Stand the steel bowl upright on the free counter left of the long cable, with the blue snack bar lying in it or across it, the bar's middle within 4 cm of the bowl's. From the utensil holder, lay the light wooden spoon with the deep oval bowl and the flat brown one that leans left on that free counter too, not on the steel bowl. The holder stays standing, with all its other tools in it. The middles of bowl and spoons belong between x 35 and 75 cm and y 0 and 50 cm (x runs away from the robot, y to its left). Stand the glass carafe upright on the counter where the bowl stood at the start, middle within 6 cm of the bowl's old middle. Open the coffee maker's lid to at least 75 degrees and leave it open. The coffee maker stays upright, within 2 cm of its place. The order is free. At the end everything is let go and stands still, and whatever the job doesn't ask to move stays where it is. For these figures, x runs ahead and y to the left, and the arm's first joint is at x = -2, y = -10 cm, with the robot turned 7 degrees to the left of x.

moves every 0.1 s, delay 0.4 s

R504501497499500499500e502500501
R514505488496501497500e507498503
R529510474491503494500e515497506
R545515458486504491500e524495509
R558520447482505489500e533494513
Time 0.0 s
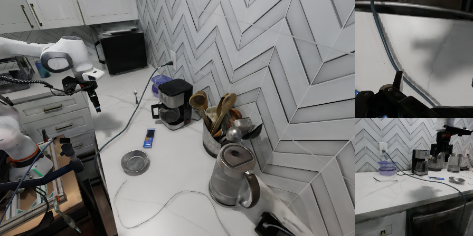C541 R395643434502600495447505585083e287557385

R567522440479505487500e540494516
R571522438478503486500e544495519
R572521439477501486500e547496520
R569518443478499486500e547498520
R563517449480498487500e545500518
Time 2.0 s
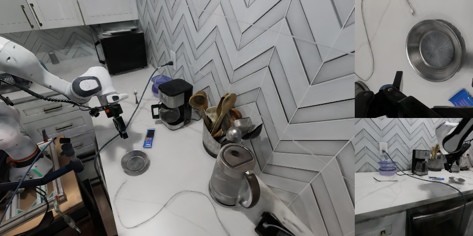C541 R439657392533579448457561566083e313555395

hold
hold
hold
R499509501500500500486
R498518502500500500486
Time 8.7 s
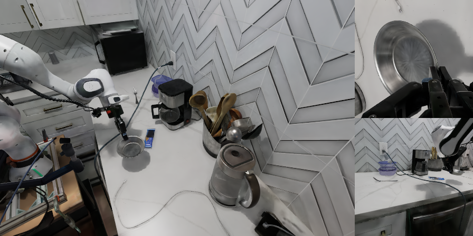C541 R436663400532579448455561565004e315556398

R469496539501502498496
R469497539500502498496
R469497539500502497496
R470497539500502497496
R470497539501503498496
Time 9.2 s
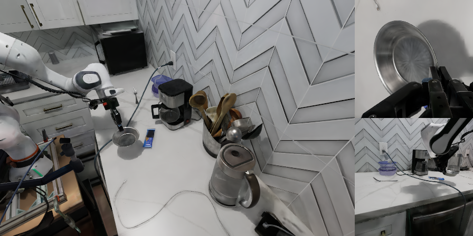C541 R426663416532579448455561565004e311555399

R471497539501503498496
R472496539501503498496
R474495540500502497496
R475495540500502497496
R476495541500503497496
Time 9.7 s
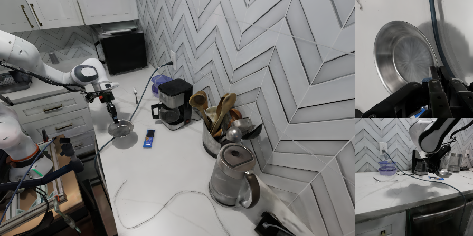C541 R415664432532579449455561565004e309555401

R477497542500503498496
R478498543500503498496
R478499544500503498496
R478500544499503498496
R478500544499503498496
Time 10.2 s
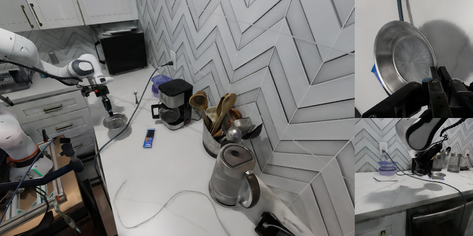C541 R404663446533580449455561566004e308555403

R479500544499503498496
R479500545500503498496
R479500545500504498496
R478500545500504498496
R478503545499504498496
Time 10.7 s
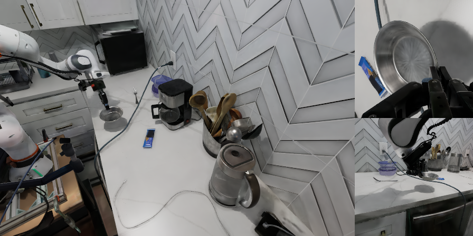C541 R394663462533580449455561565004e310556408

R478505545499503498496
R480513543499503498496
R481519542499504498496
R484526537499504498496
R487532534499504498496
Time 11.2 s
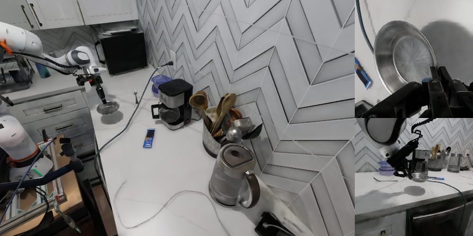C541 R385664477533580450455560566004e313558415

R491533527499504498496
R494532522499503498496
R498525517500503497496
R500518515501502497496
R503511513501502496496
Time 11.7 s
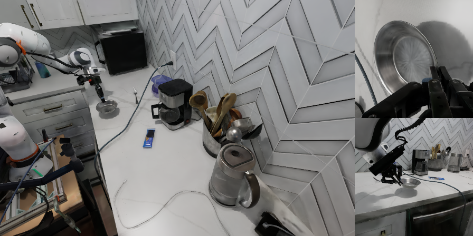C541 R377672490533580449454560565004e318562425

R504506511502501496496
R504503510502501496496
R504502508501501496496
R504502508501501496496
R504503507501501496496
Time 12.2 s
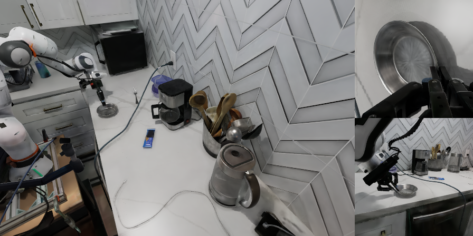C541 R374681493530579447455561565004e321566431

R504503507501501496522
R504503506501500496522
R504502504501500497520
R504501502501500498511
R503500500
R502499499
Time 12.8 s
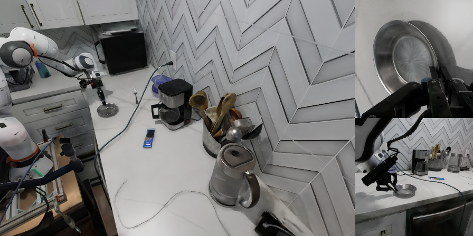C541 R374681495531579448456561566010e322566432

hold
hold
hold
R499498499
R499498499
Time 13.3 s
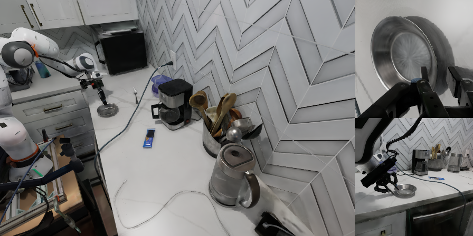C541 R376682496533579448458561567026e322567433

R500498499
R497491503
R494484507
R492470509499500500508
R491457508499500500508
R493444502498501501521
R494435496498500503515
R495434492498500504525
R495436490498500504515
R494447490498500505520
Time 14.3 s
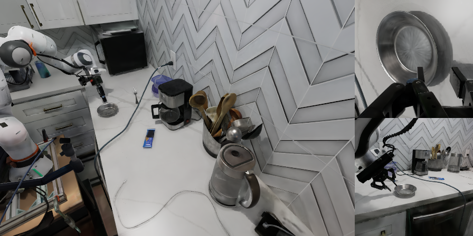C541 R375674499535579449459562567036e320565432

R493458491498500505513
R493476493498500505505
R493489494497501505500
R493497495497501505500
R494501496497501505500
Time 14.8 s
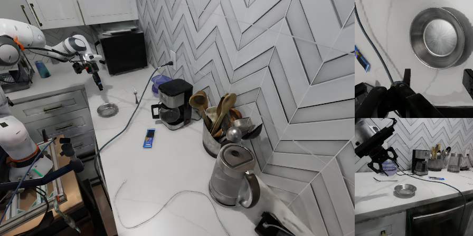C541 R376651499537578450460562568067e315561425

R494501497497500505500
R494501497497500505500
R495501499498500504500
R497501501499500503500
hold
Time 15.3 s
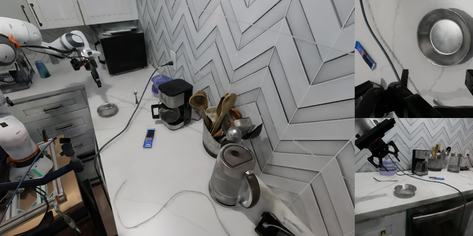C541 R376647497536578450460562568070e314560423

hold
hold
hold
hold
hold
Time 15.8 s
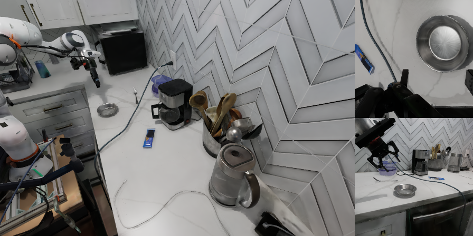C541 R374647497533579448457562566070e314561424

hold
R501499498e500500499
R503501497500500502500e501500499
R507502495500499504500e502500498
R511505492499497507500e503500497
R516507490500496509500e504499497
R520509488500495512500e505499496
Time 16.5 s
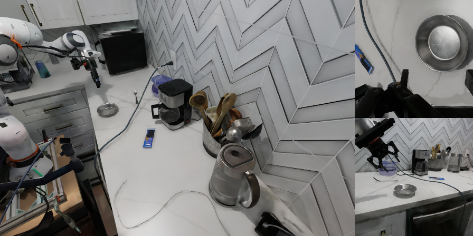C541 R374647497533579448457561566070e315561424

R524512487501494514500e507499495
R529514485503492515500e508499494
R532516483504491517500e508499492
R534517480505490518500e508499491
R535518477506489518500e508499490
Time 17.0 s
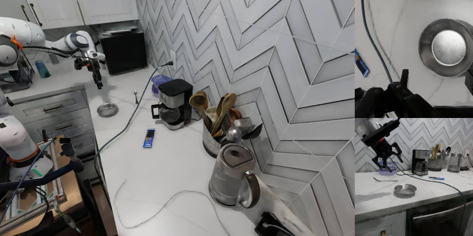C541 R378648493526581447449558563070e317561423

R536519475508488518500e508498489
R538519472509488518500e508498488
R539518469511487517500e507498487
R540517467512486516500e507498486
R541516465513486514500e506497485
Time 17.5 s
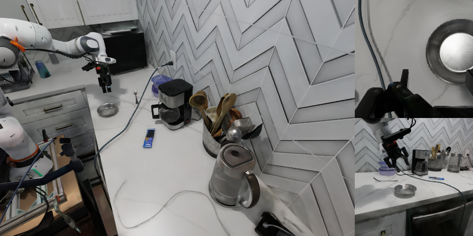C541 R390653485511587451430542558070e321561421

R541514463514485512500e505497484
R541513460515485511500e504497484
R541512458516485509500e503497483
R540510456517485506500e502497483
R539509454517485504500e501496483
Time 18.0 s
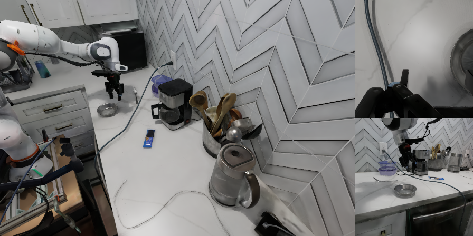C541 R406658473496593463414516549070e325561417

R537507453516486502500e499496483
R535505452515486500500e498496483
R533503451515487498500e497496483
R531503451514487496500e496496484
R528502451513488495500e495496484
